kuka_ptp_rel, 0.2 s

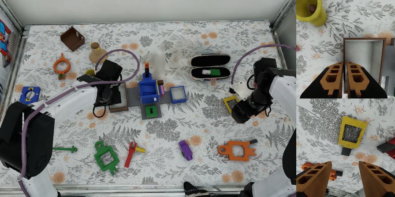R joints -8 101 67 -57 0 -41, 303 -348 54, -1 0 -100, 53 -85 -1, 59. L joints -27 112 72 -35 -11 -31, 382 152 27, 32 5 -95, 13 -99 -1, 4. Camera 5 -2 845, 42 0 -91, -1 -100 -1

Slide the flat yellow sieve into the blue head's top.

R: PTP_REL {A1 -0.04, A2 0.54, A3 -1.27, A4 1.94, A5 -0.01, A6 -0.04}
R: GRIP(59.8)
L: GRIP(0.0)
